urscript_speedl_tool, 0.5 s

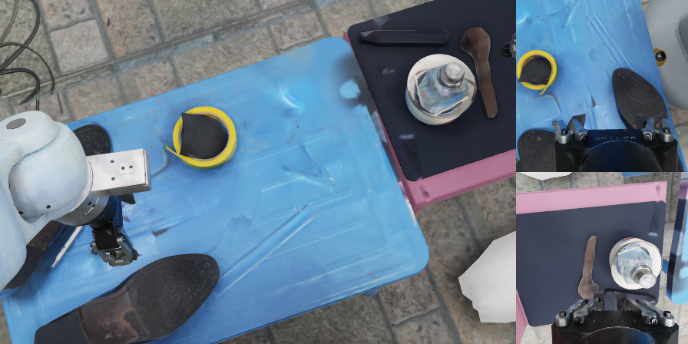R 367 1074 510, -22 94 26, -96 -16 -24, 15. L -162 1019 234, 17 99 2, 12 0 -99, 70. Camera 1196, 0 96 29, 100 0 0

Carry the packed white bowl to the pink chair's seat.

speedl(in_tool([-0.003, -0.001, -0.004, 0.01, 0.00, 0.00]), a=5) # right
rq_move(217) # right
speedl(in_tool([0.000, 0.000, 0.000, 0.00, 0.00, 0.00]), a=5) # left
rq_move(81) # left
